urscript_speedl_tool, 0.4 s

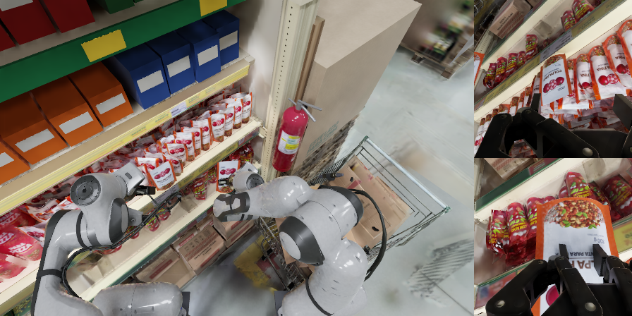R -35 1083 617, -31 81 50, -95 -21 -24, 35. L -344 840 439, -2 88 47, -100 -3 2, 89. Camera 1133, 1 82 57, 100 -1 0

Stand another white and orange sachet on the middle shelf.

speedl(in_tool([-0.073, 0.095, 0.010, -0.15, -0.26, -0.40]), a=5) # right
rq_move(254) # right
speedl(in_tool([0.000, 0.000, 0.000, 0.00, 0.00, 0.00]), a=5) # left
rq_move(0) # left
